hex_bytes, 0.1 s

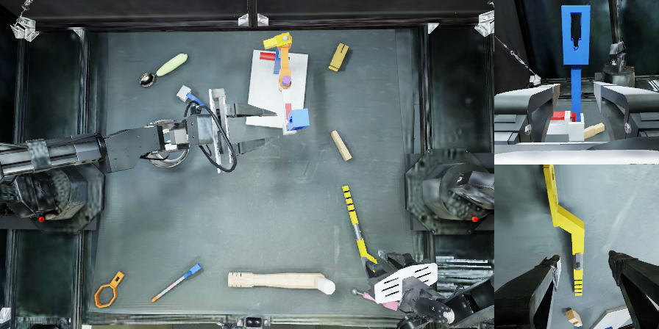R 269 797 -151, -32 91 25, -94 -27 -21, 39. L 30 616 120, 100 -2 9, 9 8 -99, 34. Camera 855, -2 100 8, 100 2 0

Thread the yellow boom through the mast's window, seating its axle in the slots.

80C7F78418008008005E48047FF83C800800800744
